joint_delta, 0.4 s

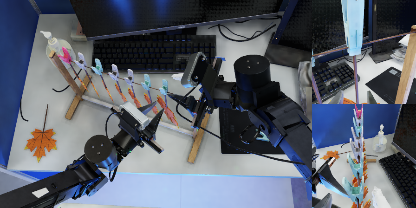R joints 30 80 77 -23 -39 -20, 314 -11 335, 29 89 -35, 95 -31 -1, 43. L joints -44 71 27 45 -4 3, 299 41 240, 77 -63 -3, -63 -77 0, 24. Camera 7 -19 987, 38 8 -92, 5 -100 -6

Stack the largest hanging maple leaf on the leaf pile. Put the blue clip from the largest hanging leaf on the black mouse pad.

R534542512535535519499 L504583557532502500501
